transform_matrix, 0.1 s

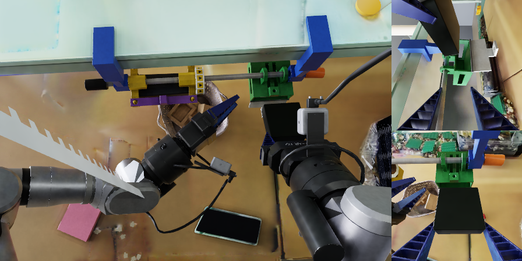R 390 -187 334, 68 4 -73, 5 -100 0, 77. L 469 -85 303, 61 -79 5, 1 -5 -100, 49. Camera 253 2 924, 24 0 -97, 0 -100 0
right matrix: 0.731 0.051 0.680 0.390 0.034 -0.999 0.038 -0.187 0.681 -0.004 -0.732 0.334; gripper: 0.077
left matrix: -0.793 0.014 0.609 0.469 -0.609 -0.052 -0.791 -0.085 0.020 -0.999 0.050 0.303; gripper: 0.049

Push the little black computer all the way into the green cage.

right matrix: 0.731 0.051 0.680 0.390 0.035 -0.999 0.038 -0.187 0.681 -0.004 -0.732 0.334; gripper: 0.036
left matrix: -0.797 0.050 0.601 0.474 -0.603 -0.026 -0.797 -0.086 -0.024 -0.998 0.051 0.298
